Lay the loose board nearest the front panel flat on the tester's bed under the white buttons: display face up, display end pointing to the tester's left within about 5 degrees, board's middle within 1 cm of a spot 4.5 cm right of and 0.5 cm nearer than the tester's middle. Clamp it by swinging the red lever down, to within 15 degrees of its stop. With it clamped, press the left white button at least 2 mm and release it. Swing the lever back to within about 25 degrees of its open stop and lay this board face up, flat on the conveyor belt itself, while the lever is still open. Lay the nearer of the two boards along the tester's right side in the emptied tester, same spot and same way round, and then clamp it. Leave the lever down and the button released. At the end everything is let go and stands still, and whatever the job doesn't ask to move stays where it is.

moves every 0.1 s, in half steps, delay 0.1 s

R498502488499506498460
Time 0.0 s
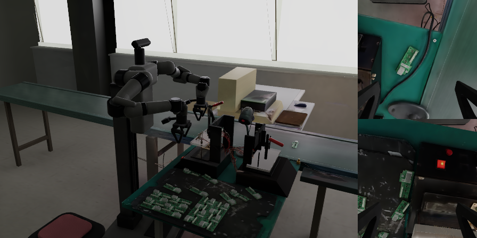C521 R505677637500600498536502593089e428618603 L537678723499600497532503595089e500621801

R500500477497512497460
R492506448494530496469
R487512435495544493489e477364485
R476522398492560495500e506282500
R468526371486570497500
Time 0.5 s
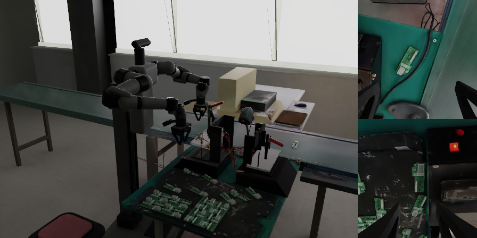C521 R506679626505600497560499580044e424605602 L537678723499600497532503595089e500621801

R472530357477584496500e511392519
R489528370474588492500
R498534401476588494500
R505538413476588498500
R507548431477586500500
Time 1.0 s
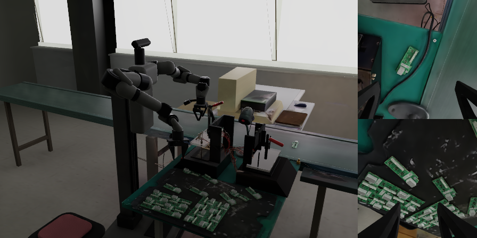C521 R501687595498597475599506516044e426590604 L537678723499600497532503595089e500621801

R515550441474586499500
R508560457480584499500
R515560460480586499500e583608534
R529542475485554495500e582534515
R536514466486522490500
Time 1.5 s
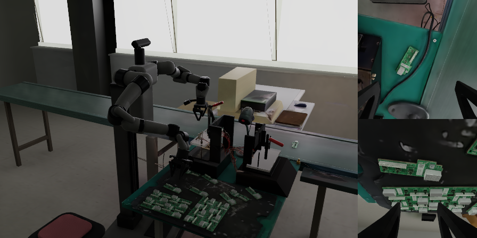C521 R498704581470589465584507446044e428631608 L537678723499600497532503595089e500621801

R526512471490508491500
R509526490
R503518497e512490498
R504504501e511484494
R508490499
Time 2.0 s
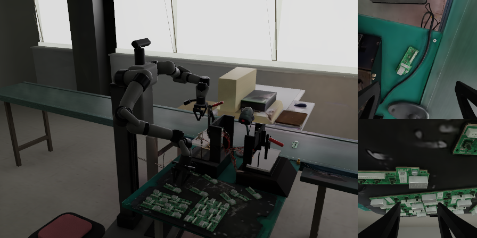C521 R500710577470588463580502441044e434633609 L537678723499600497532503595089e500621801

R511486490
R509488490
R511488494
R509490495
R503496497
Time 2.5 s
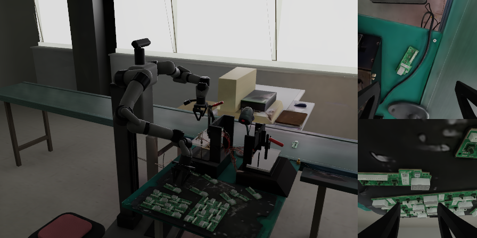C521 R501709577470588463581502441044e435632609 L537678723499600497532503595089e500621801

hold
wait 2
R499510498
R499518498502502499500
R497530499
R496538501502502499500e517502505
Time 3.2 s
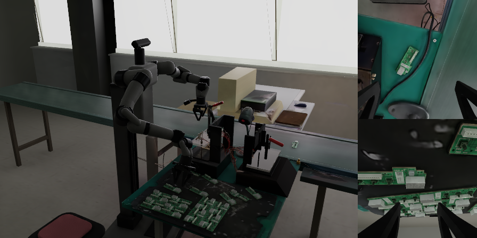C521 R501709575472588462580500440044e435632609 L537678723499600497532503595089e500621801

R491540505e518498502
R494530506
R503512503
R504506505
R502504506
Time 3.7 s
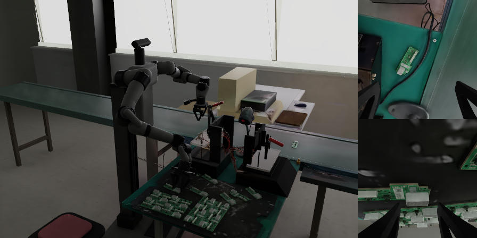C521 R500716575471588462580500440044e437633610 L537678723499600497532503595089e500621801

R502504506
R500504506
R500504506
R501502504
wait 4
R500504500
R500506500
R501506502
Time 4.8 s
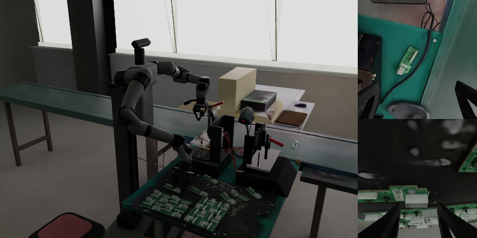C521 R500716575471588463579500439044e437633610 L537678723499600497532503595089e500621801

R499504503
R500502500501500502476
R498500501501500502476
R500500500500500500487
hold
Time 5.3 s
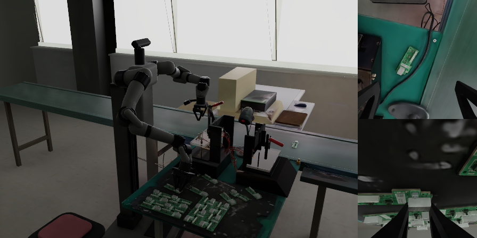C521 R500717575471588463579501439024e438634610 L537678723499600497532503595089e500621801

hold
hold
R498500501498500501506
hold
hold
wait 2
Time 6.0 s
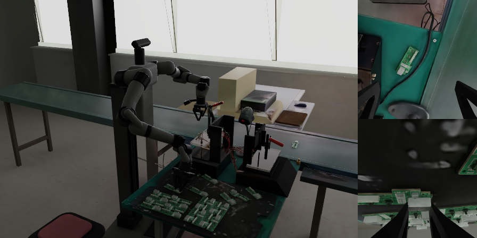C521 R500717575471588463579500439024e437633610 L537678723499600497532503595089e500620800

R498484501 L504492492497494503495
R499470498 L507486485495490508495
R497446503498490501500 L514466469485478518492e523468492
R495432508496482501500e481426471 L525452459482466526492e528456488
R489440529492452501500e464410471 L542424440472452534492
R486450539485428499500 L549410425466444542492
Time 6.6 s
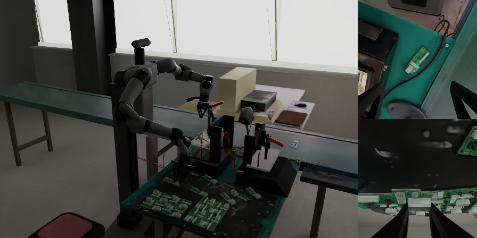C521 R500706578475587458586500448024e434624607 L539671717485598485512517598076e503616799

R480462552484414502500 L547404413462438548492
R471478560484410504500 L549402412463436550492e524480478
R480474573481410500500 L547410413466438553492e525482476
R489470587478412497500 L548414416470440558492
R502474612478420493500 L544426416474444565492
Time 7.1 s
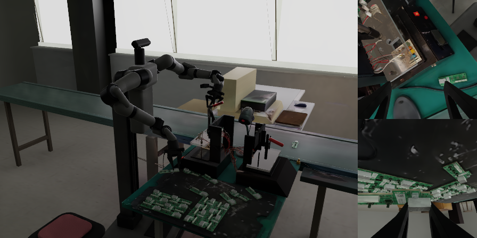C521 R499696594518579441597496523024e423604604 L551648697465574443447534578060e509614793

R509478624480430490500 L538438418480446569492
R521480635483440487500 L536444419484450574492
R526480635483446487500 L537446421487454575492
R529484634483452487500 L527456422493458579492
R532488640487452488500e544532510 L516460422498464582494
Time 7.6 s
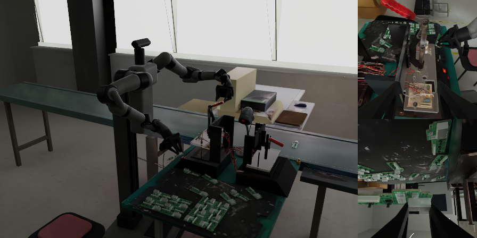C521 R505689625559562449567498574024e421605605 L562634677461539417408492539044e516618782

R546496628492466490500e584532510 L502466423506472587500
R585486622486468486500e615542512 L494470425512478591500
R617472617491476482500e617562517 L484480433512484585500
R608478597498490488500 L483484442510488573500
R558500555 L490490461507492549500
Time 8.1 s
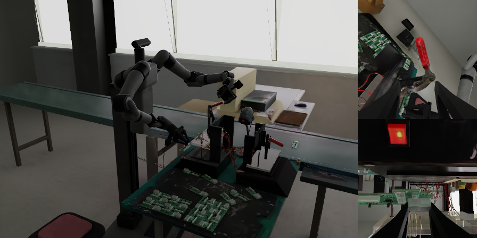C521 R518689654573556460549499587024e436617608 L561629660461516409436425515040e523622765

R530510536 L495492474505496530500
R511508517e528500507 L498492488501498515500
R503504508e520492503 L503494497
R503496501 L502496499
hold
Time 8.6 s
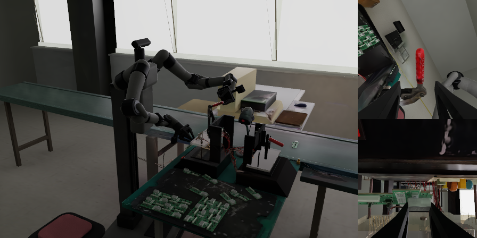C521 R524690660573555460549499587024e445622611 L560628656461510409452413511040e524624758

hold
hold
hold
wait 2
R509504497499500498509
R519506493499500496500
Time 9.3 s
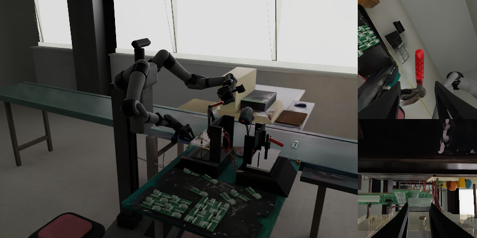C521 R524690660573555460549499587024e445623611 L560628656461510408452413511040e524624758

R537514484497502492500
R552516479496504489500e539508514
R548516480497502492500e541500513
R542510487 Le503486508
R533508490 Le502486510
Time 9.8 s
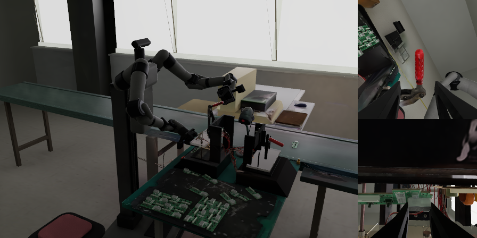C521 R532694655574551456551500586024e451624613 L560628656461510409452413511040e524624758

R527512492
R522512490e524496508 L495502491
R518514491e527492509 L488504483
R511504496 L477504466
R504502501 L468504452
